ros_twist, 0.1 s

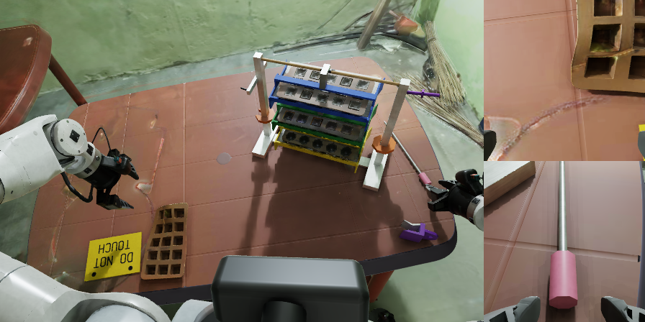R 457 -356 28, 73 26 -63, 34 -94 0, 37. L 388 426 116, 5 -23 -97, -100 -8 -4, 82. Camera -4 -11 851, 54 17 -82, 9 -99 -14

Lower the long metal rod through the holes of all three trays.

right_twist: {linear: {x: 0.016, y: 0.007, z: -0.013}, angular: {x: 0.00, y: 0.00, z: 0.00}}
right_gripper: {position: 0.038}
left_twist: {linear: {x: 0.000, y: 0.000, z: 0.000}, angular: {x: 0.00, y: 0.00, z: 0.00}}
left_gripper: {position: 0.082}
